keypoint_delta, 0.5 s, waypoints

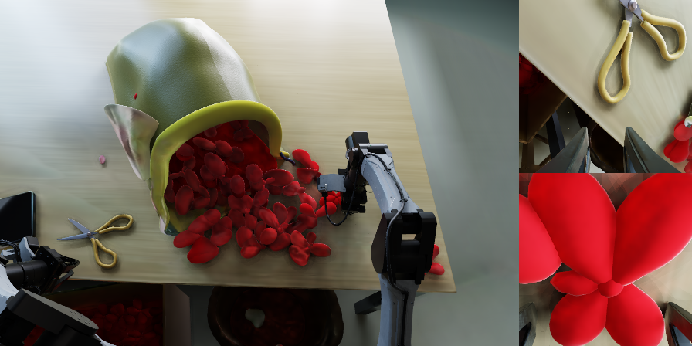R 270 902 407, 0 100 -2, 5 2 100, 90. L -457 816 181, 27 90 34, 53 -43 73, 27. Camera 916, 1 88 48, 100 -1 0

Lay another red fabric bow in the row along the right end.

R500496501500501498501499507 L500500500500500500500500500
